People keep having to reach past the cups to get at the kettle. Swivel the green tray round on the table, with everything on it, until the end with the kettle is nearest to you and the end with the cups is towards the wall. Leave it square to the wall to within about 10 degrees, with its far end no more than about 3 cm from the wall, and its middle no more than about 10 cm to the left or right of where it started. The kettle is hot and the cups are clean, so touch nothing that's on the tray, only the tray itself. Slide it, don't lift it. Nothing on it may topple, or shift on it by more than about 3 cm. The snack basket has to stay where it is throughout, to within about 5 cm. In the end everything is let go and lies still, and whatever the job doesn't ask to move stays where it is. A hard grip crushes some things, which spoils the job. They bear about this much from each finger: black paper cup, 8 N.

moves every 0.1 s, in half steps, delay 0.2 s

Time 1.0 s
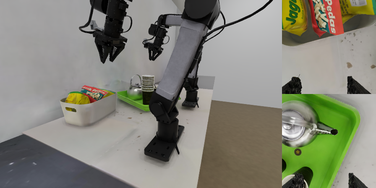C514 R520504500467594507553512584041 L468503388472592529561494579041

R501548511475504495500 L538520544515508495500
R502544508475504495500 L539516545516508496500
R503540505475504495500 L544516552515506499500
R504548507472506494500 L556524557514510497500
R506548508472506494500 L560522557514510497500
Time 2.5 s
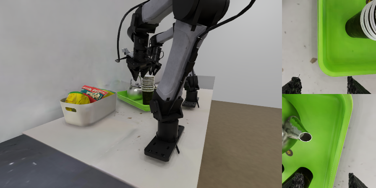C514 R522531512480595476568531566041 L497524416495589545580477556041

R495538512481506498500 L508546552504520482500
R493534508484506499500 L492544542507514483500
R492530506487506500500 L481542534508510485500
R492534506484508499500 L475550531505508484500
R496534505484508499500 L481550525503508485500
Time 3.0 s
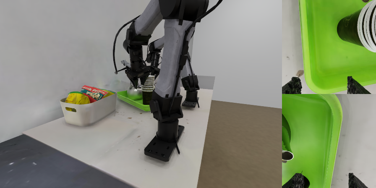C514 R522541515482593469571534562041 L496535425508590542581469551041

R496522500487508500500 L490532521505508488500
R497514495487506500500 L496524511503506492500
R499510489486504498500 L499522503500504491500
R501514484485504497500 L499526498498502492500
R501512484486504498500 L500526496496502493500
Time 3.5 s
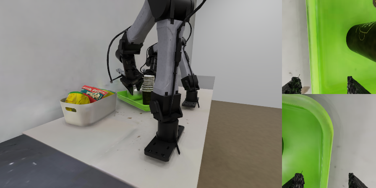C514 R521547517483593466572535560041 L492543428514590541579465551041

R501508484486504498500 L502524495496502493500
R502510481485504497500 L502522495496502493500
R504512478483504497500 L501524493496500493500
R504514478483504497500 L503524492496500493500
R504510478485504497500 L504518494496500493500
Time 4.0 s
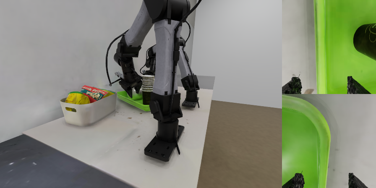C514 R521549518483592465572535559041 L490547428515591539577464553041

R505508475483504497500 L504512495499502494500
R505508475482504496500 L505508497
R505508475482504496500 L505506497
R505506475482504496500 L505506497
R505504475485504497500 L505506497
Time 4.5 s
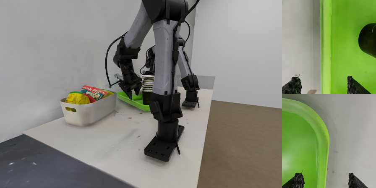C514 R520550518483592465572536559041 L490549427516591538576465554041

R506500477485504497500 L505506497
R507498478487502497500 L505506497
R506498481489502496500 L504502498
R505498488494500496500
R505498493
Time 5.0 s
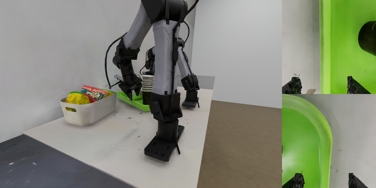C514 R520551516483591461573538556041 L491550427518591538576463553041

R503500496
hold
hold
hold
R491522509506502504500 L495514516504498503500
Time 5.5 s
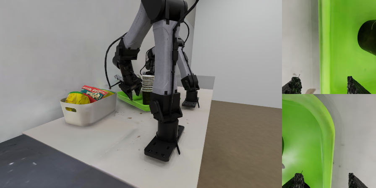C514 R521550515484590459574539555041 L491550427519591538576462553041

R483542515510506506500 L490528530510496506500
R474562511510504506500 L500550531507496505500
R464568509510504506500 L514562527505496504500
R467560506509500504500 L520552521501498502500
R470546499507498505500 L520542512498498501500
R479524504507498505500 L508520507499496503495
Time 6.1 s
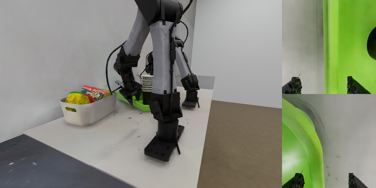C514 R521559513484589458576538553041 L492558429519590539577462552041

R486510507505498506500 L505512502496496502495
R487506509507498505490 L503506501496496502492
R487504509507498505490 L503504501496496502494
R487504509507498505495
R488504511507498505500
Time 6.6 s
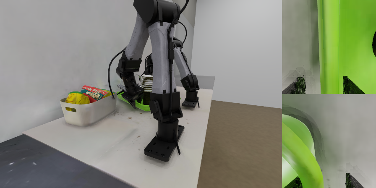C514 R520563511485589457576538553034 L494562430520590538577461551032

R488504511507498505500
R488504511507498505500
R488504508505498504493 L500502500497496504493
R489502505504500503493 L497502499499498503493
R493500504 L496502500
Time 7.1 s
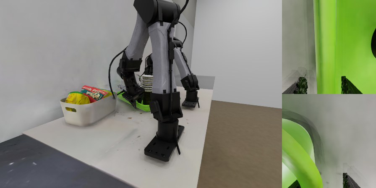C514 R519563512484590459575538554030 L494562430520590538576461552029

hold
hold
hold
R500500500500500500493 L501502497500500500494
R500500500500500500493 L501500497500500500494
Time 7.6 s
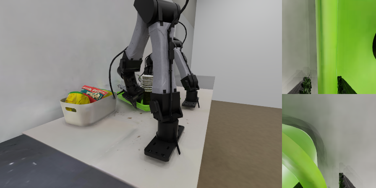C514 R518563512483590460575538554025 L494562430519591538576462553025

R502498499500500500487 L501500497498500501487
R502498499500500500490 L501498497498500501489
R505496502 L504494498497504499495
R511494504501502497500 L501492497
R520492508502506499500 L501490502497510499500
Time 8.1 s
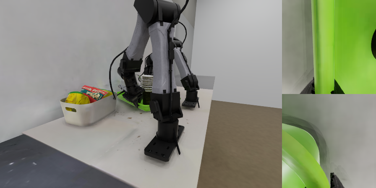C514 R517563512483590459575539554011 L495563430519590538576462552011

R529490512502510499500 L502488508497514499500
R539490516502514499500 L498488519498520501500
R551490521504518498500 L497488526498526501500
R557490525505520497500 L498490532500528500500
R560488526506522495500 L499490534500530500500
R562490525506524495500 L500490536500532500500
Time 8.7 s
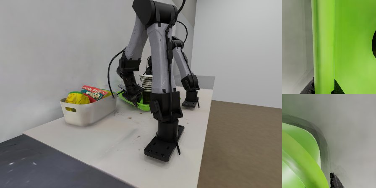C514 R522563513477588458577542547011 L494563433522591535580463548011

R563488526508526494500 L498490537499534498500
R565488525507528492500 L498492539499536498500
R564488524507530492500 L498492539499536498500
R562488520507530492500 L497492538501538497500
R563488517507532492500 L496492536501540497500
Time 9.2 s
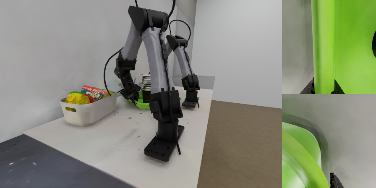C514 R530563516471588461582543537011 L491563440527591531585462537011

R564488510507534492500 L495492534501542497500
R563488504507536492500 L493492530501542497500
R563488492507536492500 L492492524501544497500
R562488484506536490500 L490492521503544496500
R558488473504534491500 L489492514503540496500
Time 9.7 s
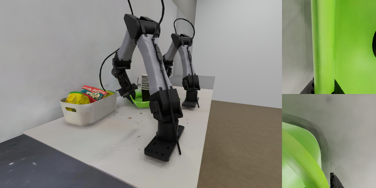C514 R539563516465588468588543521011 L488563448532591525590462521011

R554488466503532492500 L491492509504538498500
R549488459503528492500 L494492505504536498500
R547488456501526493500 L495492503504534498500
R543488453501524493500 L496492500504530498500
R541486452501522493500 L496492497504528500500
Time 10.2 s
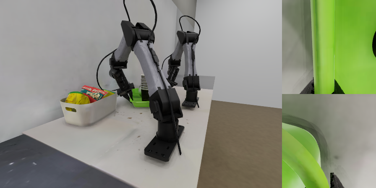C514 R549563509461589476591542505011 L486563452537591519592462504011

R538488447498520492500 L497492495504528500500
R539488444498518492500 L497492495504528498500
R537488441497516495500 L499492494504528498500
R539488435497516495500 L500492491504526500500
R536488434495514496500 L502492490504524500500
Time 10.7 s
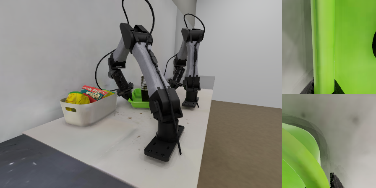C514 R556563499459589482591540492011 L485563451539591514592462491011

R534486434495512496500 L502492490504524498500
R531486437495510496500 L502492490504520498500
R531486437495510496500 L504492489504520498500
R526488449495508496500 L501492493504516498500
R519488459495506496500 L502492495502512499500
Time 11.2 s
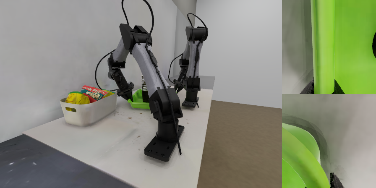C514 R561563491458590486590540484011 L486563450540591512591462482011

R513490473495504496500 L499492498502508499500
R510490479 L497492499
R509492482 L497494499
R509492482 L497494499
R508490476492500497530 L500494496499504498530
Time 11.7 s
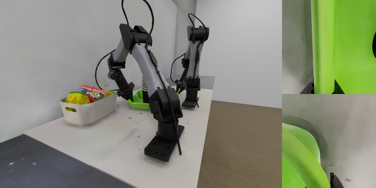C514 R563563487457590488590540481011 L486563449541591511590462478011

R507490470490498498530 L504492489498506496530
R510472459488494499517 L500480482491500496517
R515456454488490499500 L498468474484498495500
R528428470495486498500 L481432480487488505500
R537406493505482497500 L468406485487480514500
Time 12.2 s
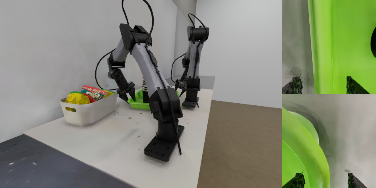C514 R563561484457589484589540478040 L486561449540591510589463475039

R532416524515476495500 L476400483494470523500
R521438537520468494500 L486394482500462531500
R505458540517462494500 L507390470507454532500
R497468542517458494500 L515394468515450533500
R487474545515454495500 L525412465518446527500
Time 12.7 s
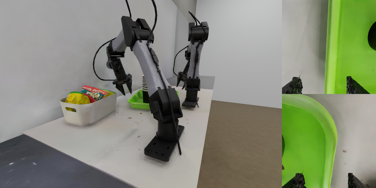C514 R568549489459590488591540489040 L481548448528595512595474485040

R483474547515454495500 L524426463523442522500
R476478550517452494500 L523450457522436509500
R473480552518450495500 L522464455522434500500
R466486553522450495500 L518480460520434490500
R464492557524450494500 L516492465519436484500
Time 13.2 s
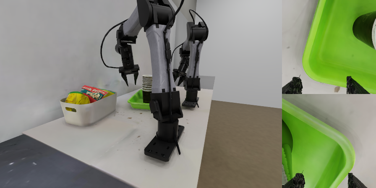C514 R563545500463592485590540518040 L488534437510597524598487511040

R457498560533450494500 L514500470516434483500
R453504567538452496500 L514500470514432484500
R451508563546454497500 L521494476514432488500
R450508561550456497500 L527488477514430493500
R448508549547456496500 L537486481516430496500
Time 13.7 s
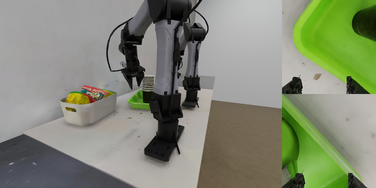C514 R552546507467593485580536549040 L492536427508595530587479544040

R452510533541456497500 L545486482518430500500
R455504518528456493500 L546490484520430499500
R464498514517458489500 L538494487520432499500
R474494511510464488500 L526494494520440499500
R483490515505472488500 L517498498520448499500
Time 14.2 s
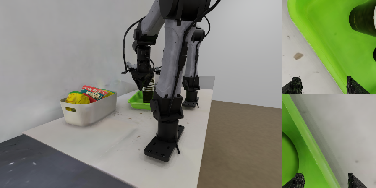C514 R541549511470595493562525574040 L503536421499594535568475569040

R492486511501478488500 L513498498520454499500
R495486507499480489500 L511498499518462500500
R498486505499482489500 L510496502517466498500
R499486503497484490500 L506494504516470501500
R501486502497486490500 L505496502515474499500
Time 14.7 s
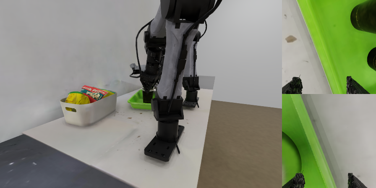C514 R536549513476596488552523582040 L509538418492593537552472581040

R501488502497486490500 L507496501516476501500
R500488500497486490500 L506496499516476501500
R503490501500488491500 L505494502516478501500
R505490502501490493500 L499492503513482500500
R507490501502492495500 L494490505513484500500
